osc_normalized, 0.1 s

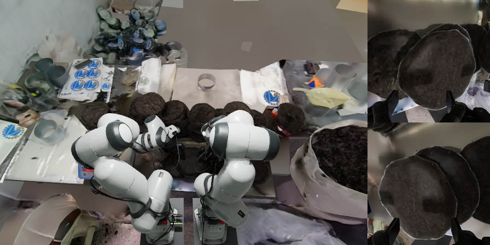R 318 -114 175, -2 46 -89, -22 -87 -45, 79. L 345 43 179, -20 -42 -89, -11 -89 44, 76. Camera -189 16 1408, 53 -1 -85, -1 -100 0

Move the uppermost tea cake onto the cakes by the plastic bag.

[0.002, -0.004, -0.065, 0.005, -0.005, -0.008, -0.77, 0.005, 0.002, -0.066, 0.004, 0.000, 0.011, -0.71]
